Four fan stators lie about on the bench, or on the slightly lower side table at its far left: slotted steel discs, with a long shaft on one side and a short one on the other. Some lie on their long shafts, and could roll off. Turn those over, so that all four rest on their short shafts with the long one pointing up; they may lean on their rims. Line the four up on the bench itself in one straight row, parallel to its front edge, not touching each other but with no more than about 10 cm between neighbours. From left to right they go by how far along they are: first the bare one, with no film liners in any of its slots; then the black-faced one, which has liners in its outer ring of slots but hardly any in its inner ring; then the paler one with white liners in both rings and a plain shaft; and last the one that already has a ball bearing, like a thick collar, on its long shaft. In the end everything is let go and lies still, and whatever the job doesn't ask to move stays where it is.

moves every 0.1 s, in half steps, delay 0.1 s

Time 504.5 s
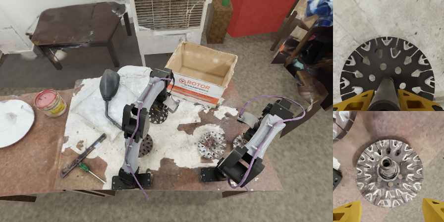C560 R599699334503599512570489571056 L490711380499600494448494415018

L517386425516482487490
L523386427517480485490
L523388436519478484490
L521392442521478485490
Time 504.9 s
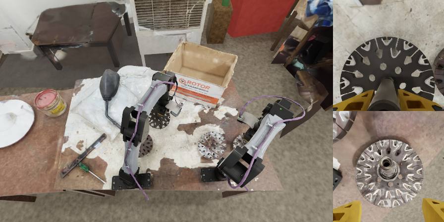C560 R599699334503599512570489571056 L493710372500600490453492412018

L520394445521478485490
L517396453521480485490
L514400460521482485490
L512400464521484485490
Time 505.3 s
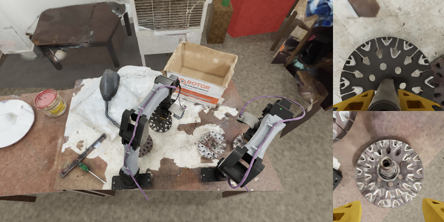C560 R599699334503599512570489571056 L496709367502599490460492409018

L510402463521486485490
L511402461520488487490
L512402459520488487490
L508402462520490487490
